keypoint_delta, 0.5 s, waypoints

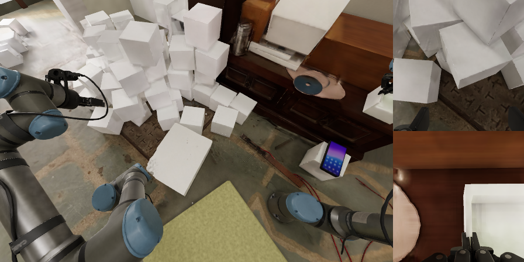R 795 486 437, 19 95 24, 78 0 -62, 4. L -481 505 413, 2 87 49, 100 0 -5, 87. Camera 923, -2 88 47, 100 3 0

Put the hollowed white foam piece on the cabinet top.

R499519500497500502504500496
